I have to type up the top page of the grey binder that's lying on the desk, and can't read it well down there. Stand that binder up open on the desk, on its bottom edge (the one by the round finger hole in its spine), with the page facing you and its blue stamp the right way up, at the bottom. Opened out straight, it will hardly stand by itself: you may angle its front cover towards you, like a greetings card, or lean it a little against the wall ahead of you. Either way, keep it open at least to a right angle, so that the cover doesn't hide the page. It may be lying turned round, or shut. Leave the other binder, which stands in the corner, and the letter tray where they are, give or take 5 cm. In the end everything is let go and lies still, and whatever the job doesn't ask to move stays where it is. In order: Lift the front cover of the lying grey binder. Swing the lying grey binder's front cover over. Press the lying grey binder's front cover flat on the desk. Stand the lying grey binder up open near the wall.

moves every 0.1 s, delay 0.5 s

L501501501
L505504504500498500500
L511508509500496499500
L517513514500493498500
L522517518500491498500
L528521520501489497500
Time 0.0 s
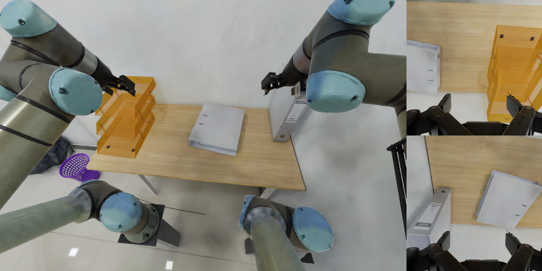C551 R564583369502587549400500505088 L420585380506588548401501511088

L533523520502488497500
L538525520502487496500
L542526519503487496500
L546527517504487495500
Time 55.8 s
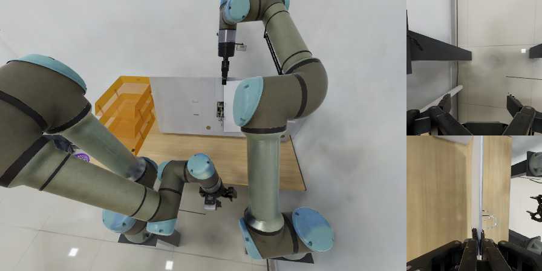C551 R522608425496593464488464407004 L514678306525597496404526513088

R500500504
R499501501
hold
hold
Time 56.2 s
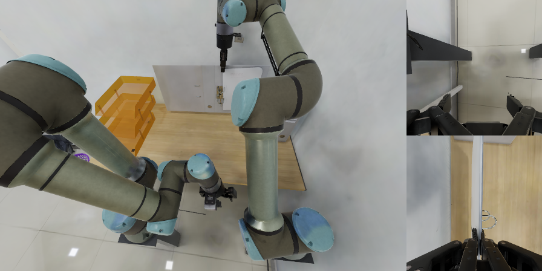C551 R523604453500600500487500401004 L514678306525597496404526513088

R500502501
R500502501
hold
hold
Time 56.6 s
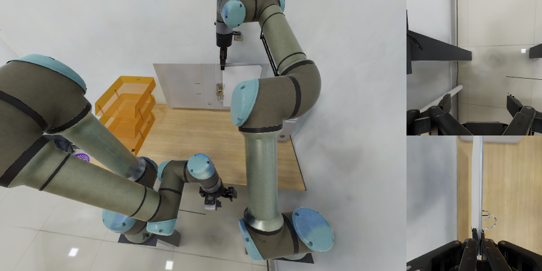C551 R523604456501600503487503401004 L514678306525597496404526513088

R500505502
R500508503
R500511503
R500511503
R500512503501500500496
R500511503
R500510502
R500507503
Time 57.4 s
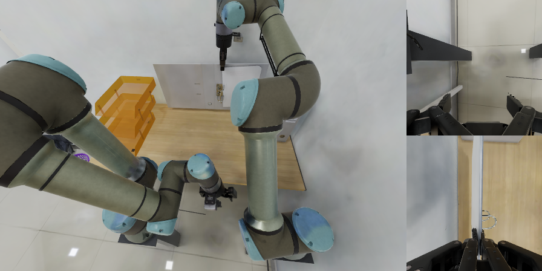C551 R523605457501600504487504401004 L514678306525597496404526513088

R500504502501500500514
R500501501501500500512
R500500499500500500512
hold
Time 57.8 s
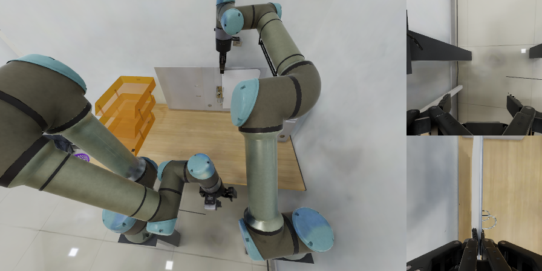C551 R523610458501600504487504401004 L514678306525597496404526513088

hold
hold
hold
hold
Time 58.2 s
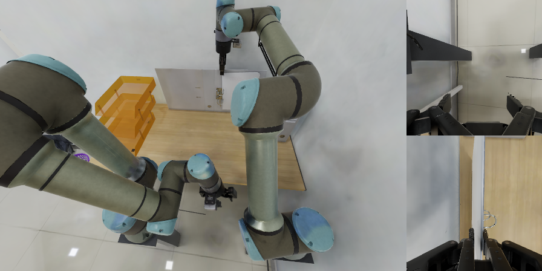C551 R523612459501600505487505401015 L514678306525597496404526513088

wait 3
R501501504503500500505
R501501508505500500505
R502500511510500499509
R502497512514500498505
R502497511518500497510
R502497511520500497506
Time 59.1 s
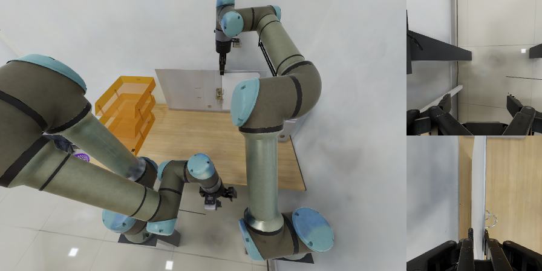C551 R523612458501600505487505401016 L514678306525597496404526513088

R502498511521500498506
R502498512521500498500
R502498512520500498500
R502498511518500497500
